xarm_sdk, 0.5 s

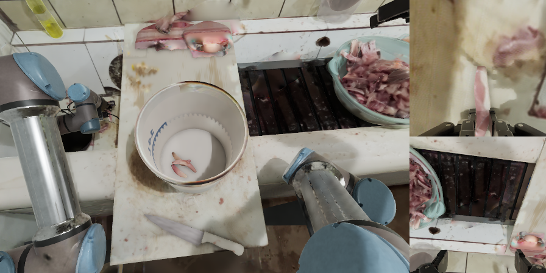R 372 -494 424, 48 0 -88, -2 100 -1, 87. L 679 364 -282, 29 -3 -96, -8 99 -6, 20. Camera 30 12 758, 36 -12 -92, -19 -98 5
right.set_servo_cartesian([371.7, -493.9, 423.9, -179.5, 28.8, -178.7])
right.set_gripper_position(846)
left.set_servo_cartesian([679.4, 363.6, -281.6, -176.4, 16.8, -174.2])
left.set_gripper_position(191)

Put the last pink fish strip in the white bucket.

right.set_gripper_position(847)
left.set_servo_cartesian([679.3, 345.9, -238.1, -176.5, 16.5, -174.2])
left.set_gripper_position(183)
